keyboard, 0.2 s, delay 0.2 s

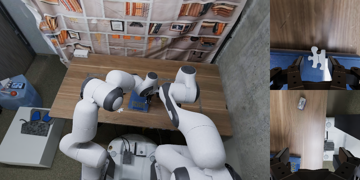R 262 913 479, 2 100 -3, -6 -3 -100, 85. L 121 1166 646, 0 100 0, -13 0 -99, 42. Camera 1219, 1 84 54, 100 -1 0

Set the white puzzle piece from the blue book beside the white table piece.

L> x1
